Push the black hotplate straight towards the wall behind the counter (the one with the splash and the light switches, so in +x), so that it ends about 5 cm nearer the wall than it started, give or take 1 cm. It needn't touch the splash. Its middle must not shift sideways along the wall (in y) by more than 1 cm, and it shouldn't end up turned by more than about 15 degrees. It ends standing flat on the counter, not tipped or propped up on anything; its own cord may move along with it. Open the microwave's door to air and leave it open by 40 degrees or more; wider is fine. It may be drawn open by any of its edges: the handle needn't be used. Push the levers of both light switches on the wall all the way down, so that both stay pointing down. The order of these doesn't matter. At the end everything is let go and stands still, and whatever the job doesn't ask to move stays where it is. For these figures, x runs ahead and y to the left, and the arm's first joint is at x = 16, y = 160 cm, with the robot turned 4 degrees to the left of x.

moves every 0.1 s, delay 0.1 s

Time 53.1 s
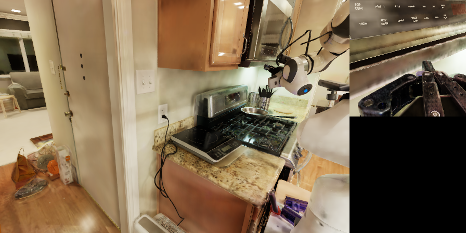C519 R644507536487474596594527520000e630474371

R499497509
R498495518
R498496518
R494499519
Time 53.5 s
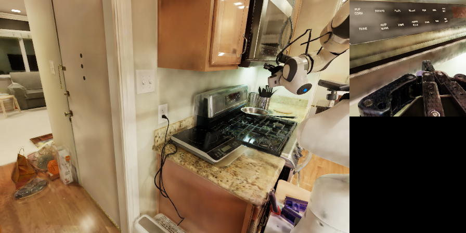C519 R644505538487472595594527520000e631475373

R489500518
R489501514
R488501512
R489500510
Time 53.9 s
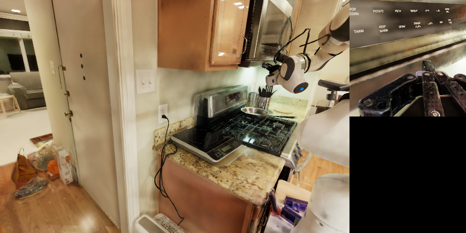C519 R643504541487472595594527521000e633477375

R490500509
R490500509
R492499507
R493497506
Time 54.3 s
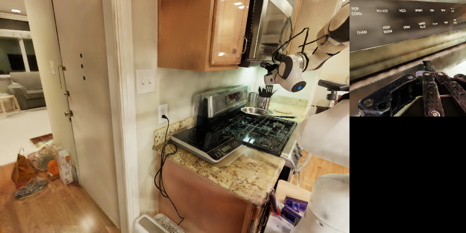C519 R642503543487472595594527520000e632478376

R492494506
R492492506
R491493505
R490494505
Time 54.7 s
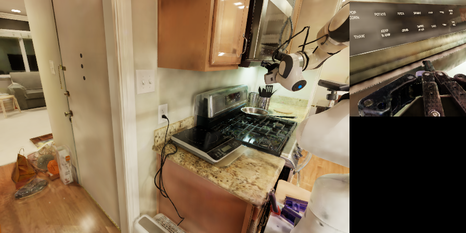C519 R642502543488473596594527519000e632478376

R489496504
R488496504
R488496504
R488496504
R488496504
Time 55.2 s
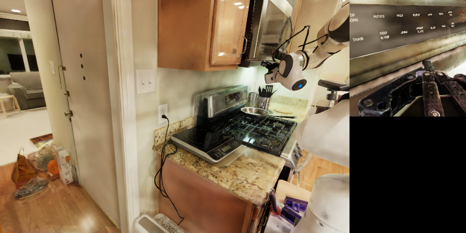C519 R643502543489474596594527519000e632478376

R488496503
R488496503
R492492499
R496487496
R496481496
R496474496
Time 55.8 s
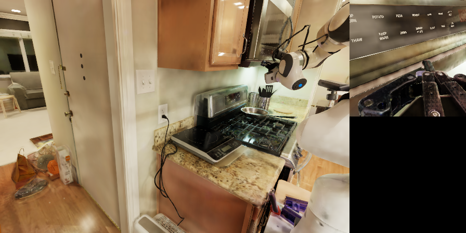C519 R643502543489474596595527518000e632478376

R497474495
R497475494
R498475492
R500475490
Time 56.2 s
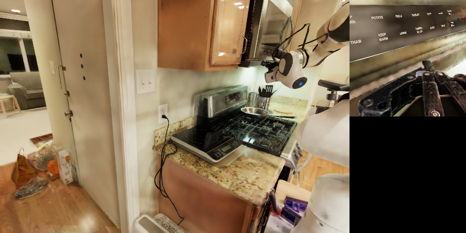C519 R643502543489476596595527517000e632478376

R501475488
R503475486
R505475483502499499500
R507475480
